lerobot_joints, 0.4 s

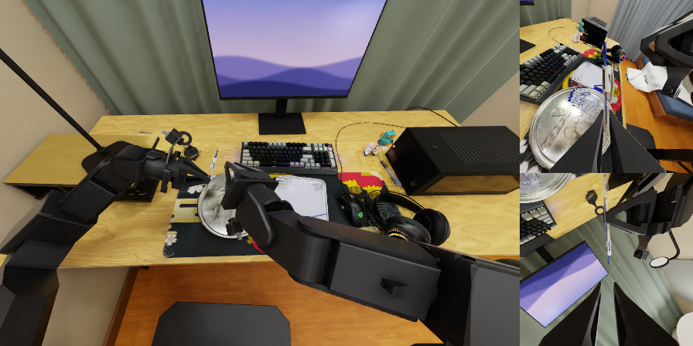R joints -129 50 106 -129 15 34 25, 537 -96 280, 83 54 -15, -38 73 57, 17. L joints 73 -30 -55 94 107 -10 -59, 560 -13 197, 0 -93 -38, -92 -15 37, 7. Torso joints 197. Base. Camera 298 -163 594, 58 2 -81, 3 -100 0
{"right_j1.pos": -128.5, "right_j2.pos": 49.7, "right_j3.pos": 106.2, "right_j4.pos": -129.0, "right_j5.pos": 14.6, "right_j6.pos": 34.3, "right_j7.pos": 24.7, "right_grip.pos": 17, "left_j1.pos": 73.2, "left_j2.pos": -30.0, "left_j3.pos": -54.6, "left_j4.pos": 94.3, "left_j5.pos": 106.8, "left_j6.pos": -10.0, "left_j7.pos": -58.6, "left_grip.pos": 7, "t1.pos": 197.4, "forward.pos": 0.0, "left.pos": 0.0, "turn_left.pos": 0.0}

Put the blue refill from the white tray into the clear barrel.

{"right_j1.pos": -125.2, "right_j2.pos": 46.5, "right_j3.pos": 107.7, "right_j4.pos": -124.1, "right_j5.pos": 24.0, "right_j6.pos": 30.0, "right_j7.pos": 20.1, "right_grip.pos": 18, "left_j1.pos": 73.2, "left_j2.pos": -30.0, "left_j3.pos": -54.6, "left_j4.pos": 94.3, "left_j5.pos": 106.8, "left_j6.pos": -10.0, "left_j7.pos": -58.6, "left_grip.pos": 0, "t1.pos": 197.4, "forward.pos": -0.1, "left.pos": 0.0, "turn_left.pos": 0.0}
